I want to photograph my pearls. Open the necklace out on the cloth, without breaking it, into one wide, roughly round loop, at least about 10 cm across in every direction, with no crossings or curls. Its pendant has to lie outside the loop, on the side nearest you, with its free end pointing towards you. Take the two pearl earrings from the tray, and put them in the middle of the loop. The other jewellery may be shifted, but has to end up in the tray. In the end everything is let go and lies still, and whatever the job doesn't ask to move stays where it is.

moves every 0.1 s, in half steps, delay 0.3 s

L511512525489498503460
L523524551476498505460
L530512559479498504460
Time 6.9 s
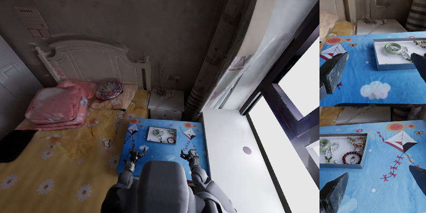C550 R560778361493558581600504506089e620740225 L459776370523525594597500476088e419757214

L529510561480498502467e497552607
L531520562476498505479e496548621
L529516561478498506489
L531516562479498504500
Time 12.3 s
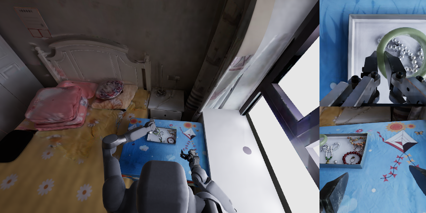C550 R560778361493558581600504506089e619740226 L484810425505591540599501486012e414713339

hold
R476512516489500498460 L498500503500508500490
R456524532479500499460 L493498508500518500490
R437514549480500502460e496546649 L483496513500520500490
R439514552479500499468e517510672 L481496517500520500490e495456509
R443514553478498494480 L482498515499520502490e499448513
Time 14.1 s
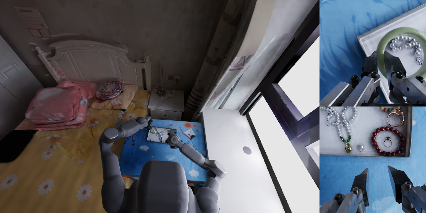C550 R524797385497594534600503503030e598742306 L479810431524591533582499443012e415696343

R458520540481502496500 Le517478507
R468516527483502497500e451446552 Le521472508
R480518523489502498500e470444543 L496498502
R494518522495500497500 L496498502
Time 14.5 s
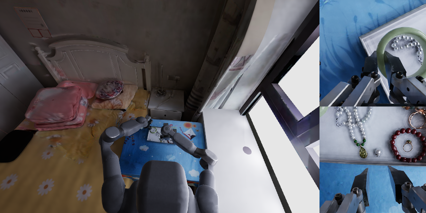C550 R513802393499598518600501502030e585733322 L478810431523591533582500443012e417693343

R495522513
R492518509497500498500 Le514482504
R493514508497500498500e483466520 Le518478506
R494510506497500498500e486462520 L496498502
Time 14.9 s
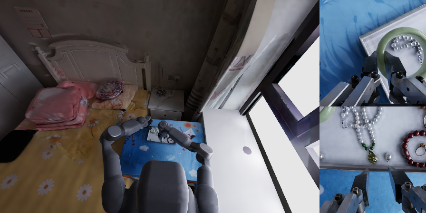C550 R508806396499599510600501502030e578725329 L478810431523591533582500443012e420689345

R499508509 L496498500
R495510509497500498500
R494512506e482472515
R499506506e491476511 Le512488503
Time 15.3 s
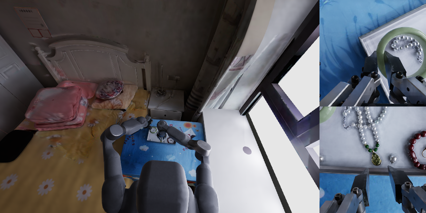C550 R507809397499600508600500501030e575720332 L478810431523591533582500443012e421687345

R506500506 Le512488503
hold
hold
hold
